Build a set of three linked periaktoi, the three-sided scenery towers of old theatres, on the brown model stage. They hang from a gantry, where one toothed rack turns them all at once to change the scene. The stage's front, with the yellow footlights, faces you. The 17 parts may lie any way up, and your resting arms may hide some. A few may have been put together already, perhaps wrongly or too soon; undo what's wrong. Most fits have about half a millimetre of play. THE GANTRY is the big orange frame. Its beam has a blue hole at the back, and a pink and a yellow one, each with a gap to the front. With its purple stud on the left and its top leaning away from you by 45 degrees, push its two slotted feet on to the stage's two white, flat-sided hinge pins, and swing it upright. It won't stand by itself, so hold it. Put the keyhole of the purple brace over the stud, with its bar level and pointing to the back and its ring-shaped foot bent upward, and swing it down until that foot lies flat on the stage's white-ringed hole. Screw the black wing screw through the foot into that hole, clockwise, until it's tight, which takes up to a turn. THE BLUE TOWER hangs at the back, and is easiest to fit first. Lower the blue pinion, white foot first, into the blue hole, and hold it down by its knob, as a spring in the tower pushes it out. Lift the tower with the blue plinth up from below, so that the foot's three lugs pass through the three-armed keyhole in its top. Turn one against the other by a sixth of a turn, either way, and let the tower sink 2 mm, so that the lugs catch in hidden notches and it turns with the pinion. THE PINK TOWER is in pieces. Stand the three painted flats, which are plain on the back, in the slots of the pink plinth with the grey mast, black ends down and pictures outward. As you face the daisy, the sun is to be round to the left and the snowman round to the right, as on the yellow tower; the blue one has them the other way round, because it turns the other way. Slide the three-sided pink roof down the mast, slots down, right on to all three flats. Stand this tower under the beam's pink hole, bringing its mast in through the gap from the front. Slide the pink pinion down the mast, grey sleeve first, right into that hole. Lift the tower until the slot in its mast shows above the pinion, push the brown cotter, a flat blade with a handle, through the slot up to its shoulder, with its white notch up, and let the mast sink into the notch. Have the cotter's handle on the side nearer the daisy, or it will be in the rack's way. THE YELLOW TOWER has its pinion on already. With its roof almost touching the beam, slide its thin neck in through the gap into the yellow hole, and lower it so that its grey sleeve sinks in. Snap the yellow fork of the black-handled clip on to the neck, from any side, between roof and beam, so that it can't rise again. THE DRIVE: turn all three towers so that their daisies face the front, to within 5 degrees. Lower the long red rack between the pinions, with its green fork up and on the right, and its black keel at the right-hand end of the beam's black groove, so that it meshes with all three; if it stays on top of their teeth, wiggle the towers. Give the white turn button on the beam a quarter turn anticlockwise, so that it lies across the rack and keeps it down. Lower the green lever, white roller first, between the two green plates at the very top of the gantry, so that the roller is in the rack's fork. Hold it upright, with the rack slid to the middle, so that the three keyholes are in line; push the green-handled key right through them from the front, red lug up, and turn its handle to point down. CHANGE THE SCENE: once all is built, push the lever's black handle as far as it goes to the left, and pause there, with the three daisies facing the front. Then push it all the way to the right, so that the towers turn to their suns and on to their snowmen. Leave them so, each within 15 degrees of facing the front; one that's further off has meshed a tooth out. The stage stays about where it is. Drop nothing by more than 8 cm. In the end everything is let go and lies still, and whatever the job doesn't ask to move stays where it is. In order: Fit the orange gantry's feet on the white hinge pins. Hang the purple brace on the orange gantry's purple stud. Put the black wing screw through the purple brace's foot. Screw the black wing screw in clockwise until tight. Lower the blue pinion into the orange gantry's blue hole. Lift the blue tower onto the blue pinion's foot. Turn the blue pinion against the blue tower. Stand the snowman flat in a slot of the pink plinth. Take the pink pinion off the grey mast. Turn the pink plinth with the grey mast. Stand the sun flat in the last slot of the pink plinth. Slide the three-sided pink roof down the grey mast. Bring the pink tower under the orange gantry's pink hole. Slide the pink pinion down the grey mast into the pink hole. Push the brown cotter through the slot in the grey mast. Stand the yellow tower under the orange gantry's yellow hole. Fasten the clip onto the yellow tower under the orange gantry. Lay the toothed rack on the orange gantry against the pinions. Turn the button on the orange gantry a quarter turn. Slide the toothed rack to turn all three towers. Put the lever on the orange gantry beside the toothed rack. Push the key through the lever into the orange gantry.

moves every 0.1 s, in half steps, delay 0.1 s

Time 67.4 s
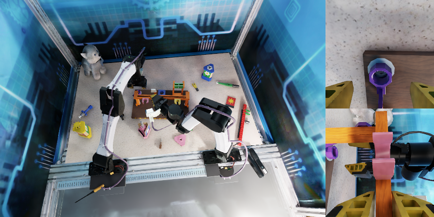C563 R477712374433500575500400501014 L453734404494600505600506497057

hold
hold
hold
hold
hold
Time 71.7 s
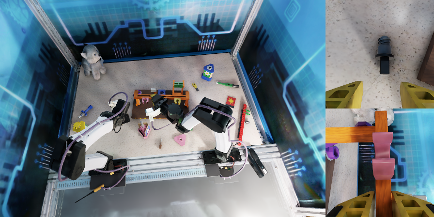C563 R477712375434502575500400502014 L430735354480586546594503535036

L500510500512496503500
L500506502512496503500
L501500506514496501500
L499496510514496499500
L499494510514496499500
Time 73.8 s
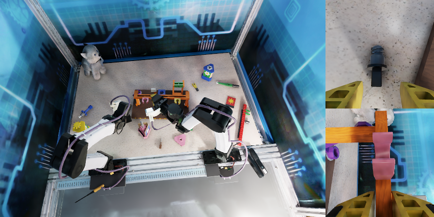C563 R477712375434502575500400502014 L431738358480581556594499535036

L499534508492506499500
L499528506492504499500
L500530502492504499500
L498530500490504499500
L494532497490504499500
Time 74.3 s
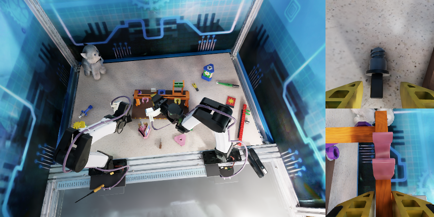C563 R477712375434502575500400502014 L430741359479581555594500535036

L494532497488504499500
L498528498490504499500
L500524498490506499500
L502520498492506497500
L502518498492506497500
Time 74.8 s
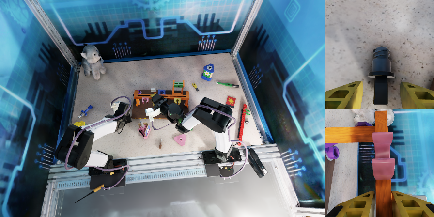C563 R477712375434502575500400502014 L429744360478582554593501536036

L502518496492504497500
L500518496492504499500
L500516496492504499500
L502510498
L502504500
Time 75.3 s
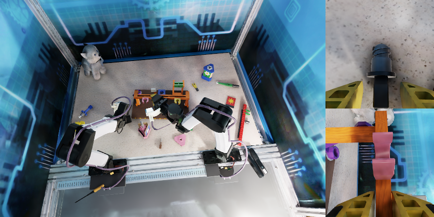C563 R477712375434502575500400502014 L429746359480583551594502534036

hold
hold
hold
hold
L500498502502498500464
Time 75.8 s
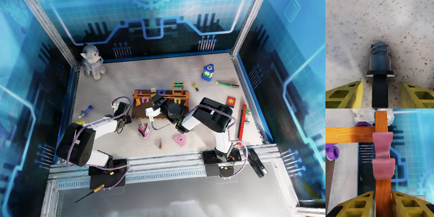C563 R477712375434502575500400502014 L429746359480584551594502533036

L500498502502498500464
L500498502502498500486
L500498502502498500489
L500498502502498500489
L500498502502500500489
L496484496500498502490
L495470492496498502490
L496454498500498502490
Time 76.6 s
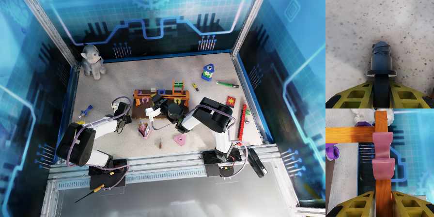C563 R477712375434502575500400502014 L429746359480584550594502533012

L500438504504498500490
L501446508
L500462504
L498478498
L496482498
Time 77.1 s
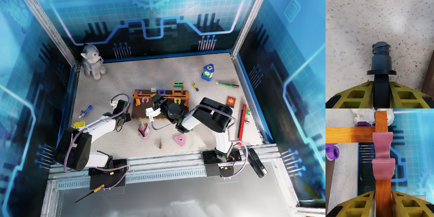C563 R477712375434502575500400502014 L430741360481584551594501533012

L498480500
L500480502
L500484504
L498492502
hold
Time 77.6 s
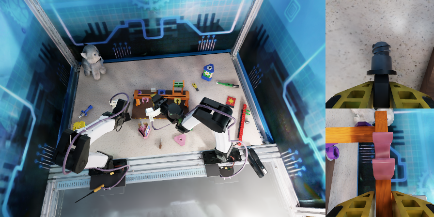C563 R477712375434502575500400502014 L429738359480583551594502534012

hold
hold
hold
L498492474484500501490
L495486445468500501490
L509442467473496486490
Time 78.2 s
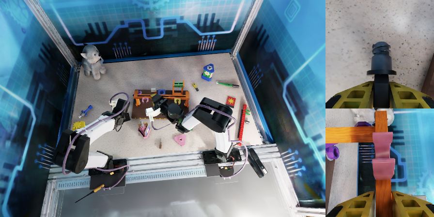C563 R477712375434502575500400502014 L429737358478585549594504535012

L527410492482494470490
L542398524487488459490
L545404540484484452490
L541442542474482452490
L539480539466482453490
